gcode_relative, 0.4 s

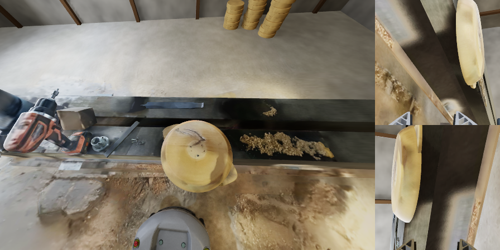R 169 -188 69, 92 21 -34, -31 -16 -94, 37. L 223 236 69, 67 -66 -34, 17 -31 94, 37. Base. Camera 552 -102 563, 45 6 -89, 8 -100 -2

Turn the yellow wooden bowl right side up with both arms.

T1 G91 G1 X0.0 Y0.0 Z0.0 A0.0 B0.0 C0.0 S37.9
T2 G91 G1 X0.0 Y0.0 Z0.0 A0.0 B0.0 C0.0 S38.0
M100 (base) 17.1 -6.0 0.0
